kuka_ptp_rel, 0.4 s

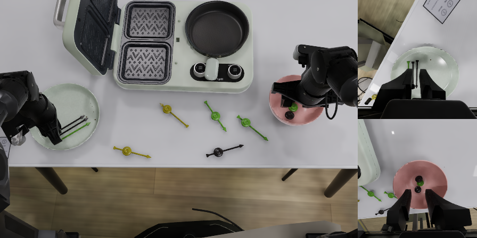R joints 8 98 -62 -1 52 18, 325 -247 67, 8 2 -100, -16 -99 -3, 31. L joints 8 101 -54 1 47 -114, 282 333 43, -3 4 -100, 86 51 -1, 12. Camera 2 -4 857, 34 4 -94, 0 -100 -4

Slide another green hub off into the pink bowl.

R: PTP_REL {A1 5.84, A2 -2.80, A3 1.21, A4 1.47, A5 -3.22, A6 -4.25}
R: GRIP(31.6)
L: PTP_REL {A1 -5.13, A2 -1.79, A3 0.47, A4 -4.33, A5 3.10, A6 7.14}
L: GRIP(10.9)
